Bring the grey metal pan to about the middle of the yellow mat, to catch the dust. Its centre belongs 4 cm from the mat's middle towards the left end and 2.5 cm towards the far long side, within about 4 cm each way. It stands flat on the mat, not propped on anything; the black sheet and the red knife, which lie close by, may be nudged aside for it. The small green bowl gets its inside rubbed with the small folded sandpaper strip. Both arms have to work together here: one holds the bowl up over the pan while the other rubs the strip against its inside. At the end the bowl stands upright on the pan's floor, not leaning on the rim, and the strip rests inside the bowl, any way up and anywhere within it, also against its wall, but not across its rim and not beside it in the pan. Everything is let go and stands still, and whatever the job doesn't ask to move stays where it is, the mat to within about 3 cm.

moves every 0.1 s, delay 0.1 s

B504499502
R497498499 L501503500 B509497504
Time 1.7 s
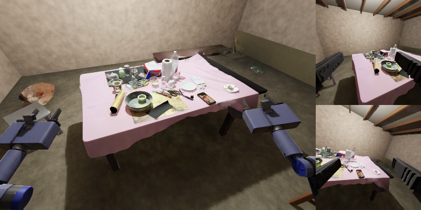C542 R604591369499488599596471497082e624647226 L388593352500492600600499500082e390648207 E500541

R497498499 L501503500 B514496505
R498498499 L500502500 B517495506
R498498499 L500502500 B518494506
R498498500 L501502501 B519494507
R499499500 B518494507
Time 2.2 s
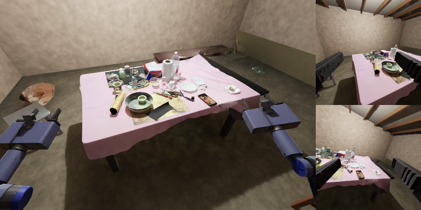C542 R605594369499488599596471498082e626650225 L389595350499492600600499501082e392651205 E500541

B518494507
B518494507
B518494507
B518493507
B518493507
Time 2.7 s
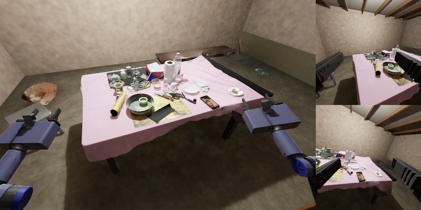C541 R608592367499488599596471497082e628647223 L392593349499492600600499500082e394649204 E500541

B518493507
B519494507
B519494507
B519494507
B518494507
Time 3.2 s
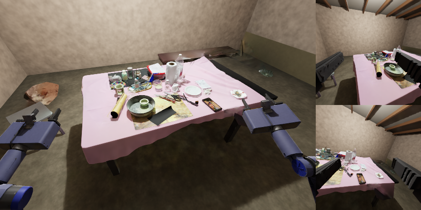C541 R605593371498488599596471498082e627648227 L389594351498492600600499501082e393650206 E500541

B518494507
B518494507
B518493507
B518493507
B518493507
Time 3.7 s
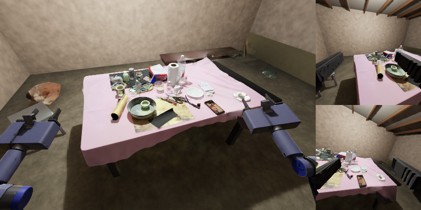C542 R608595368499488599596471498082e628650224 L392596349499492600600499501082e395652204 E500541

B518494507
B518494507
B518494507
B518494507
B518493507
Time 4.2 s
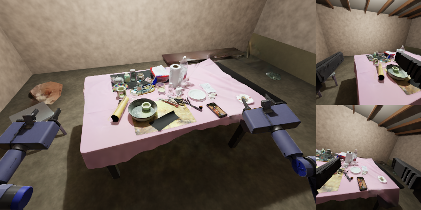C542 R606593369499488599596471498082e627648225 L390594350499492600600499501082e393650204 E500541

B518493507
B518493507
B518494507
B518494507
B518494507
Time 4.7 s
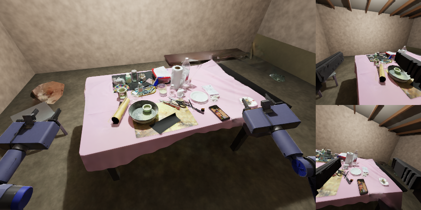C542 R607594367499488599596471498082e628649223 L391595347499492600600499501082e395651202 E500541

B518494507
B518494507
B518494507
B518493507
B518493507
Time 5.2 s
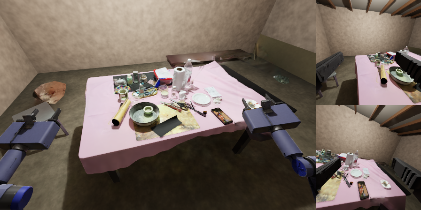C541 R608592370499488599596471497082e628648225 L392593352500492600600499500082e394649206 E500541

B518493507
B518494507
B518494507
B518494507
B518494507
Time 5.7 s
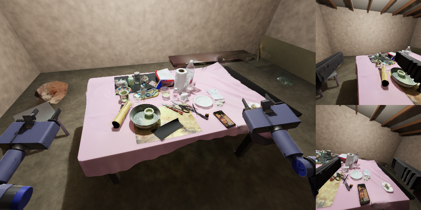C541 R608591371499488599596471498082e629647227 L392593352499492600600499501082e395648206 E500541

B518493507
B518493507
B518493507
B518494507
B518494507
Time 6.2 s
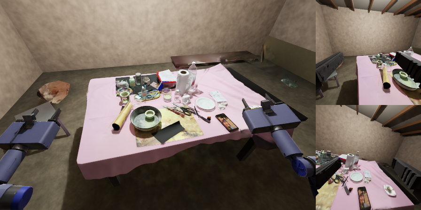C543 R608595368498488599596471499082e630650224 L392596347498492600600499502082e396652202 E500541

B518494507
B518494507
B518493507
B518493507
B518493507
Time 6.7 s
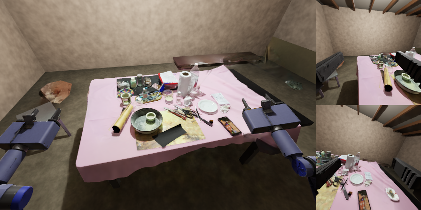C542 R607594370498488599596471498082e629650226 L391595350498492600600499501082e395651204 E500541

B518494507
B518494507
B518494507
B518493507
B518493507
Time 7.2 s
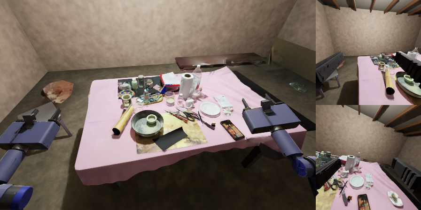C541 R605592373498488599596471499082e627647229 L389593352498492600600499502082e394649207 E500541

B518493507
B518494507
B518494507
B518494507
B518494507
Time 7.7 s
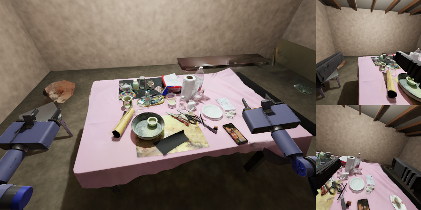C541 R608592374499488599596471498082e629648230 L392593354499492600600499501082e395649209 E500541

B518493507
B518493507
B518493507
B518494507
B518494507
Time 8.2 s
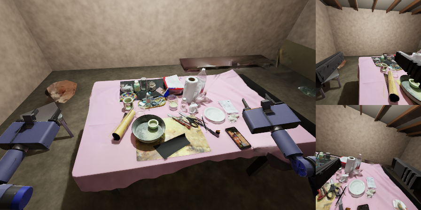C541 R607593372499488599596471498082e628649228 L391594352499492600600499501082e395650207 E500541

B518494507
B518493507
B518493507
B518493507
B518494507
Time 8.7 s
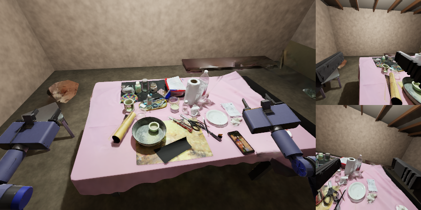C542 R606593368499488599596471498082e627648224 L390594349499492600600499501082e393650204 E500541

B518494507
B518494507
B518494507
B518493507
B518493507
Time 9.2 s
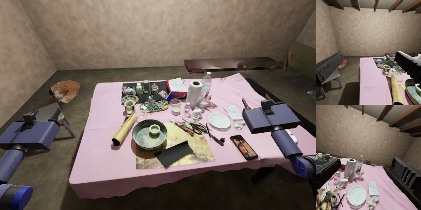C542 R605593371498488599596471498082e627648227 L389594350498492600600499501082e393650205 E500541

B518493507
B518493507
B518494507
B518494507
B517494507
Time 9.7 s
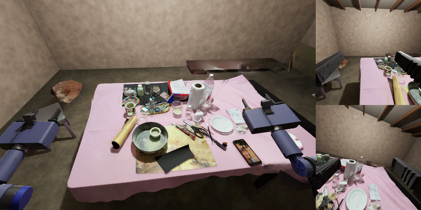C542 R605594367499488599596471497082e625649223 L389595349500492600600499500082e391650204 E500541

B517494507
B517494507
B518494507
B518493507
B518493507
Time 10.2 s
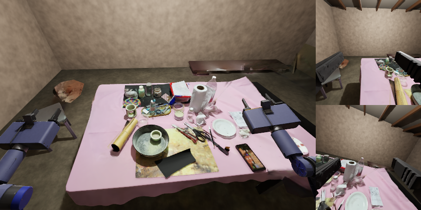C541 R604592370498488599596471499082e626648227 L388594349498492600600499502082e393649204 E500541

B518493507
B518494507
B518494507
B518494507
B518494507
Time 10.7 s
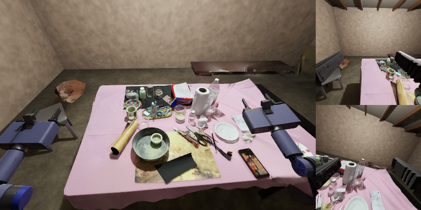C541 R606593371497488599596471499082e629648227 L390594349497492600600499502082e396650204 E500541

B518494507
B518494506
B518494507
B518494507
B518494507
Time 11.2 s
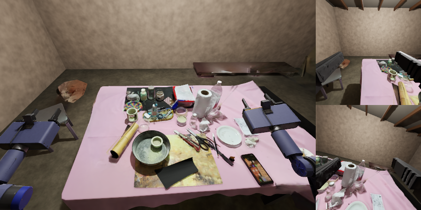C542 R607594369498488599596471499082e629650225 L391596348498492600600499502082e396651203 E500541

B518495507
B518495507
B518495507
B518495507
B518495507
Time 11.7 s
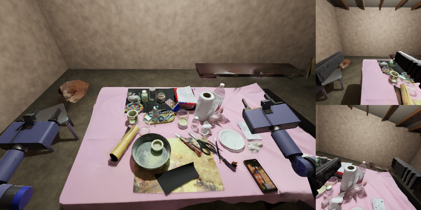C541 R606592369499488599596471498082e626648225 L390593350499492600600499501082e393649205 E500541

B518495507
B519496507
B514497505
B509499503
hold
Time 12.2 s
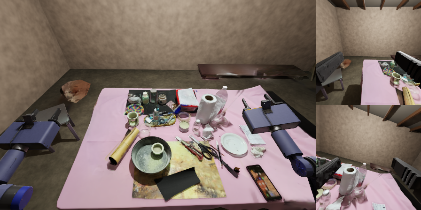C542 R604594368498488599596471498082e626649224 L388595348498492600600499501082e392651202 E500541

hold
hold
hold
R500505498497499499500 L504504499498503499500
R500510496495498497500 L508508497496506498500
R500519492490495494495 L516515495492511497495
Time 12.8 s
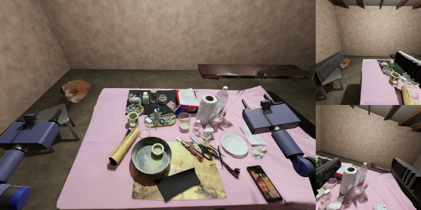C542 R606595368497491600595469500082e633646224 L391596349503494600600498497082e386649204 E500541

R500528489485493492495 L523522494489515497495
R501532487483492491491 L528527493486517497491
R501534485482492490492 L531530491484517497491
R501535485482491489491 L534532490482516498491
R501536485481491489492 L536534490481514499491
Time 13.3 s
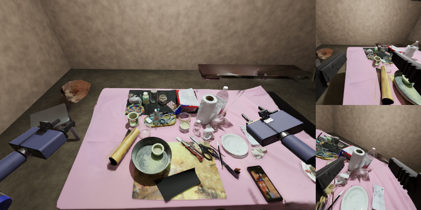C542 R606610361485521597588459523070e655635224 L406610346531518593595487471071e362643206 E500541

R500535484481491490491 L538535490480510500491
R501534485482491490493 L540537489478507501491
R502535485482492489491 L541538489478503501491
R502535484481492490493 L542537490479499502491
R501534485481491490491 L542536490479494502491
